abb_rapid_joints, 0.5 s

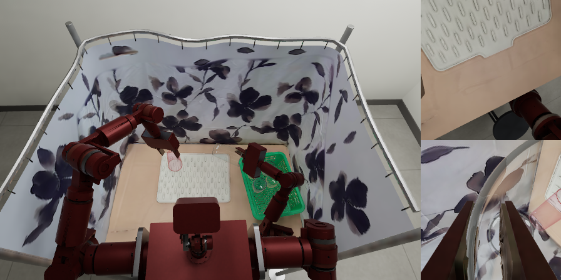R joints 120 -100 -71 -115 33 95 79, 474 -188 312, 73 56 -40, -56 15 -82, 9. L joints 142 -106 58 57 -1 68 -9, 443 132 353, -11 -28 -95, -36 -88 30, 74. Camera -106 -15 1338, 53 -3 -85, -4 -100 2
T_ROB_R: MoveAbsJ [120.4,-100.3,-71.4,-115.1,32.8,95.3,78.6], vmax, fine, tool0;
T_ROB_R: g_MoveTo 9.5;
T_ROB_L: MoveAbsJ [142.2,-105.6,58.1,57.3,-0.9,68.0,-8.6], vmax, fine, tool0;
T_ROB_L: g_MoveTo 74.0;

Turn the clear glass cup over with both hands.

T_ROB_R: MoveAbsJ [113.6,-101.4,-73.4,-116.1,54.9,84.6,94.8], vmax, fine, tool0;
T_ROB_R: g_MoveTo 0.0;
T_ROB_L: MoveAbsJ [142.8,-105.6,58.1,56.1,-0.7,69.0,-8.6], vmax, fine, tool0;
